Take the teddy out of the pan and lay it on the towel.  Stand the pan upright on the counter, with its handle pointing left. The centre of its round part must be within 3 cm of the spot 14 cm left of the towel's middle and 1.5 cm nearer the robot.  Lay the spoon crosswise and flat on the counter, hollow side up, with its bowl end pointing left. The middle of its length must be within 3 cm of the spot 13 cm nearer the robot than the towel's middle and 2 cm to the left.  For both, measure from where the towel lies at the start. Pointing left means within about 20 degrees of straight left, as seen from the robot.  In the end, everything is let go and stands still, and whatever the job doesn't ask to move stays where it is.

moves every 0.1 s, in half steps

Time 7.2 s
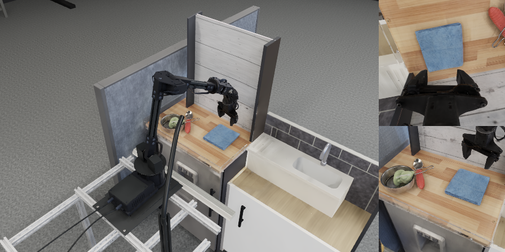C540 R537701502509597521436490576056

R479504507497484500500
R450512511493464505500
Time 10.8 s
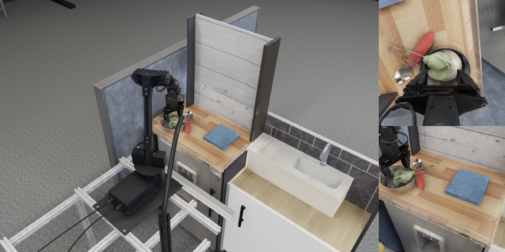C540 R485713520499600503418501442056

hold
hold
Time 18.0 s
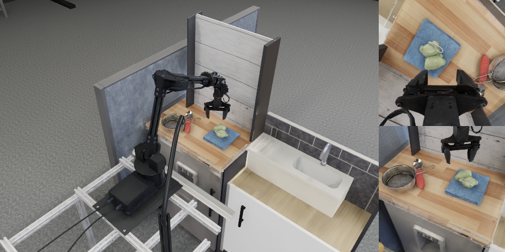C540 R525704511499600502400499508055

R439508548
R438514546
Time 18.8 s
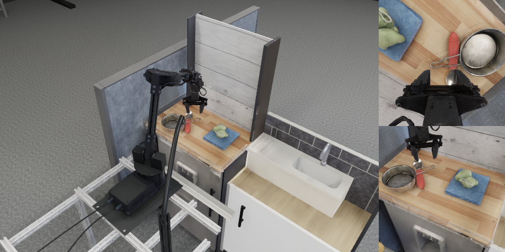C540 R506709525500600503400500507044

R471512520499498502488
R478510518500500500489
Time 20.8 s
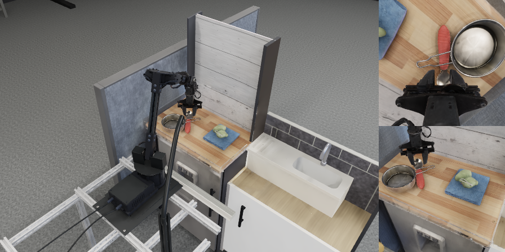C540 R502715529500600502400500507030

R500518513
R497530500
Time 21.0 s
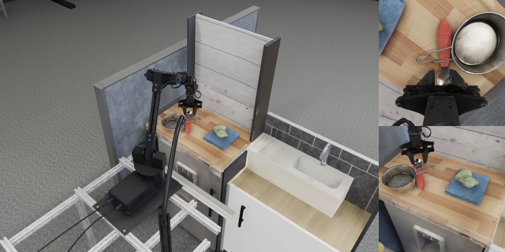C540 R502716531501600502400501506030

R495516491
R492498484
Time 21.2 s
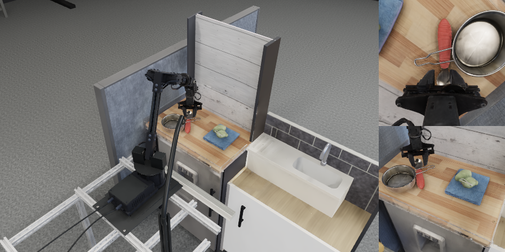C540 R501718530500600501400500506030

R492496484
R494496488
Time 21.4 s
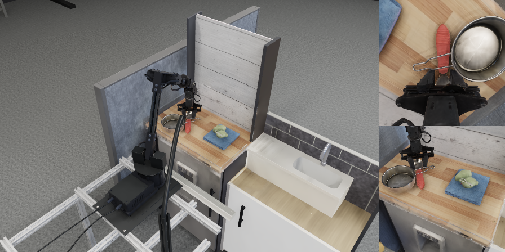C540 R501719528500600500400500506030

R498500493
R497506498
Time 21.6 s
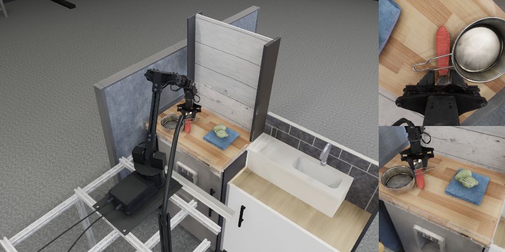C540 R501719528501600501400500507030

R497510498
R498512499
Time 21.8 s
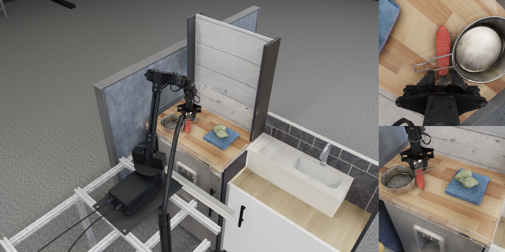C540 R501720528501600502400501507030

R498512499
R497514498
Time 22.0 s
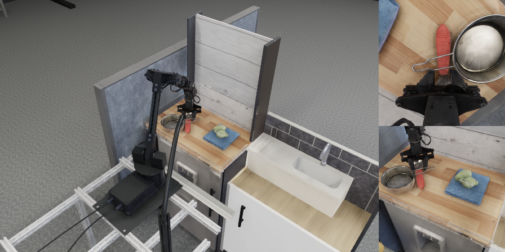C540 R501720529501600503400501507030

R497510498499498502470
R497504498500498500470
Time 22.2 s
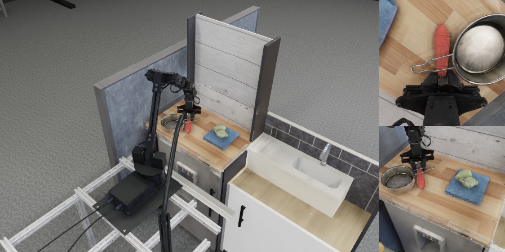C540 R501721528501600502400501507020

R497502498500500500481
R498502499500500503481
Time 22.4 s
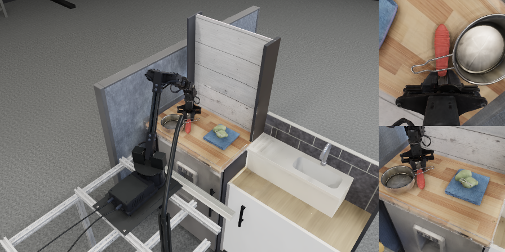C540 R501721528501600503400501507020

R497502498499498502481
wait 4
R517496501500496500490
R535492505500490500490
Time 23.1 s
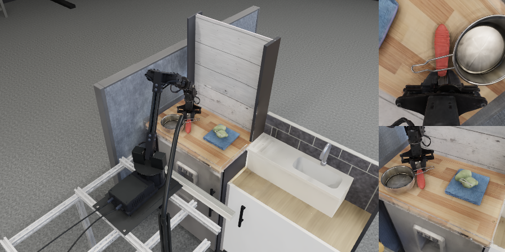C540 R501721529501600503400501503020

R551490507500486500490
R558494508500486500490
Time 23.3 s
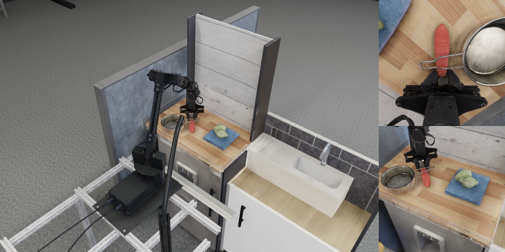C540 R505721530501600503400501497020

R565496508500484500490
R565496508498482499490
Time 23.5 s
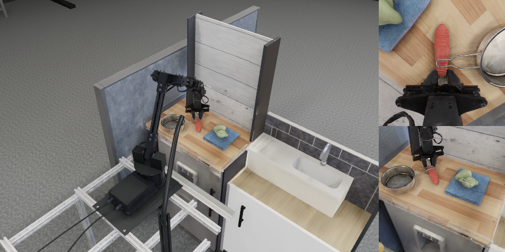C540 R511721531500600503400501491020

R552466505498482499490
R539436503498480499490
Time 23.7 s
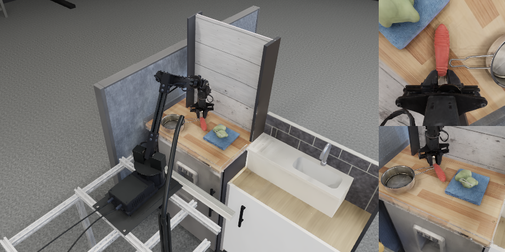C540 R514719531498600501401498484020

R519420482501476498490
R505412458504474495490
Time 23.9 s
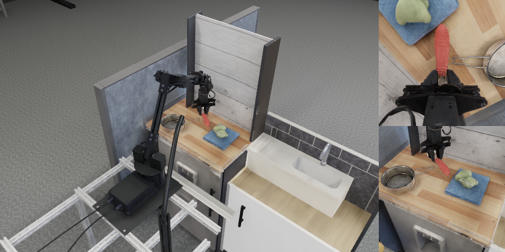C540 R515712529498600502403499475020

R499432438504476495490
R494464427501478496490
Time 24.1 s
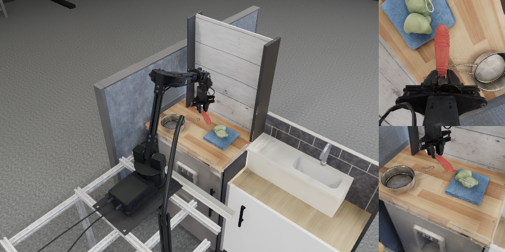C540 R513707523498600501406498467020

R495482432500482497490
R495486435502482497490
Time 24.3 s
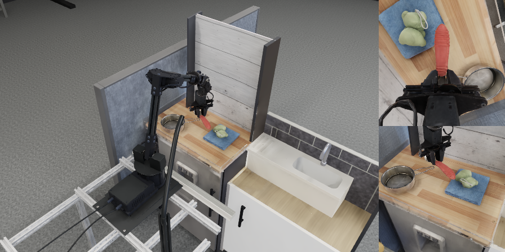C540 R512707516497600500408497460020

R494488431504482495490
R494490434501484496490
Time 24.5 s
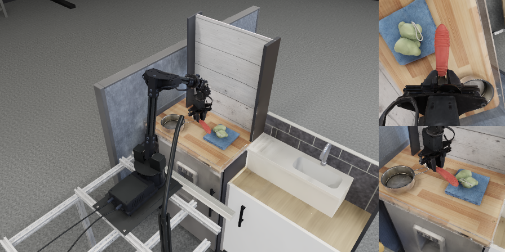C540 R511707511497600500411497455020

R495490435501484496490
R494492431504482495490
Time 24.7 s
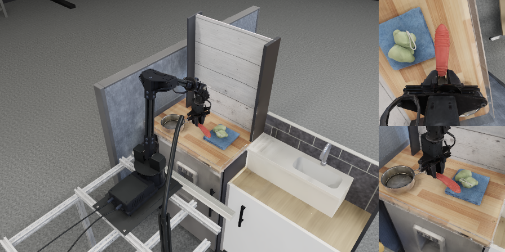C540 R509708503497600500414497448020

R495492432502484497490
R497506439502482497490
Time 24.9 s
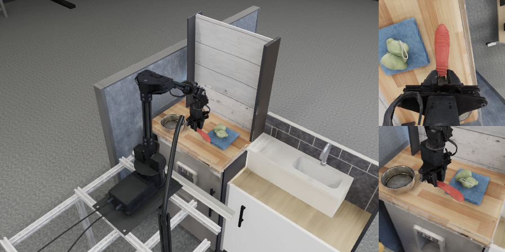C540 R508708496497600500418498443020

R498520445502478494490
R495524448501478496490
